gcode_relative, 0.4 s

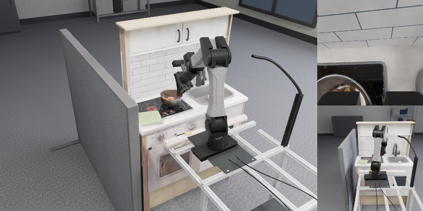R 410 -84 42, 63 11 -77, 1 -99 -14, 5. Camera -691 665 801, 74 -42 -53, -49 -87 1

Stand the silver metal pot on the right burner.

G91 G1 X0.3 Y-0.9 Z0.8 A0.3 B-0.2 C0.0 S0.0
